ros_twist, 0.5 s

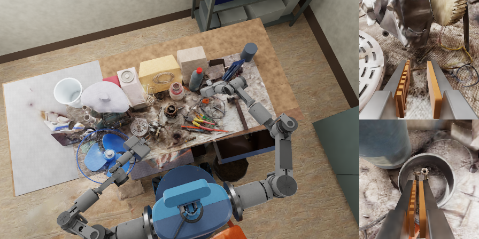R 623 -303 69, 45 15 -88, 18 -98 -8, 2. L 429 130 33, 46 -68 -57, -83 -56 -1, 15. Camera 175 3 1348, 23 -7 -97, -28 -96 0

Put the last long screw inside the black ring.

right_twist: {linear: {x: 0.000, y: 0.000, z: 0.000}, angular: {x: 0.00, y: 0.00, z: 0.00}}
right_gripper: {position: 0.000}
left_twist: {linear: {x: 0.006, y: 0.002, z: -0.006}, angular: {x: -0.07, y: -0.05, z: -0.22}}
left_gripper: {position: 0.014}
